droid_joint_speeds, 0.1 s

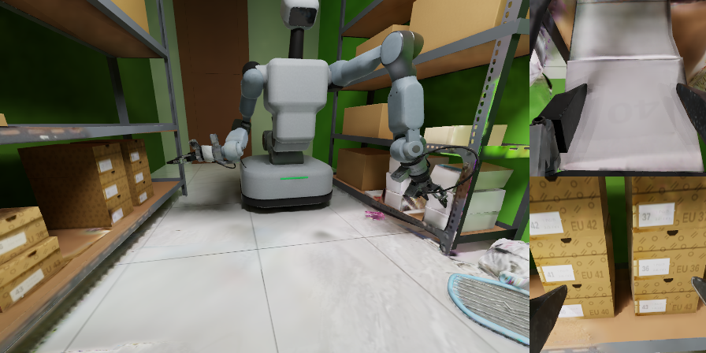R joints -107 82 47 116 26 15 80, 69 -619 233, -8 -99 -15, -100 9 0, 101. L joints -34 -77 152 -84 -68 36 15, 413 489 75, 1 65 -76, -100 1 0, 73. Camera 1021 -325 401, -95 15 -27, 16 99 -1

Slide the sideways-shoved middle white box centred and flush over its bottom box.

[0.00, 0.00, 0.00, 0.00, 0.00, 0.00, 0.00, 0.00, 0.00, 0.00, 0.00, 0.00, 0.00, 0.00, 0.00, 0.29]
